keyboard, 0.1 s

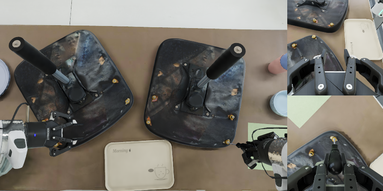R 370 653 -80, 1 100 -1, -73 0 -69, 26. L -209 643 -26, 73 68 4, 5 0 -100, 45. Camera 874, 1 99 15, 100 -1 0

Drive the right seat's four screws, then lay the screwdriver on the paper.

R> x26 L> x1
